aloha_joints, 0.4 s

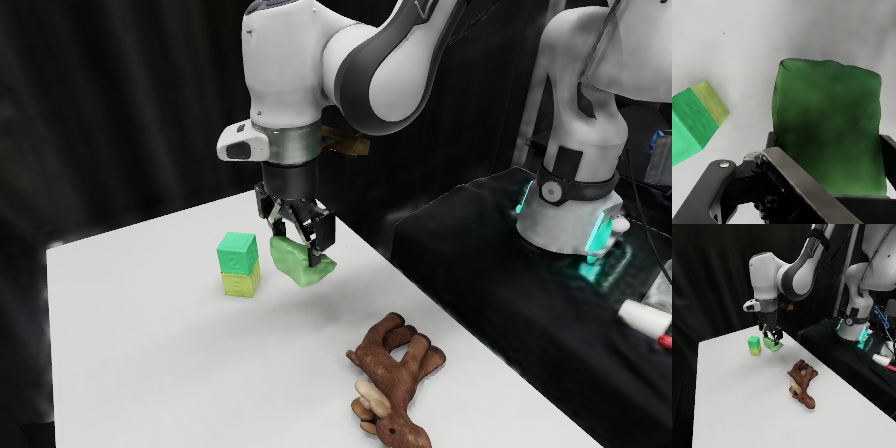R joints -11 11 -2 -135 -1 147 -29, 497 -117 148, -1 0 -100, -29 96 0, 71. Camera 701 343 537, -42 -71 -56, -86 52 -1
[-0.196, 0.189, -0.029, -2.354, -0.014, 2.564, -0.514, 0.83]

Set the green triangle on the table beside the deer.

[-0.203, 0.285, 0.014, -2.405, -0.043, 2.715, -0.752, 0.36]
